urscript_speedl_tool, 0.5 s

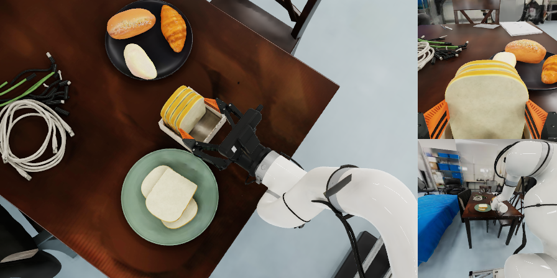R -53 1337 406, -78 18 60, 61 0 79, 97. Camera 1429, 0 97 25, 100 0 0

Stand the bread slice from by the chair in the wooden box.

speedl(in_tool([-0.019, 0.000, 0.009, 0.00, 0.00, 0.00]), a=5)
rq_move(85)
